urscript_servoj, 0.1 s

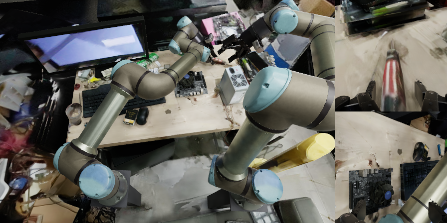R joints 71 -75 85 -77 -55 -37, 566 -199 260, -14 66 -74, -14 73 67, 88. L joints 59 -17 32 -121 -133 -112, 770 -218 23, -19 -68 -71, -96 26 0, 58. Camera -109 43 967, 47 2 -88, 3 -100 0
servoj([1.2441, -1.3019, 1.4810, -1.3365, -0.9612, -0.6407]) # right
rq_move(0) # right
servoj([1.0220, -0.3025, 0.5592, -2.1130, -2.3127, -1.9562]) # left
rq_move(85) # left

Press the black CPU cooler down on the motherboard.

servoj([1.0223, -0.3654, 0.5953, -2.0889, -2.3127, -1.9559]) # left
rq_move(87) # left
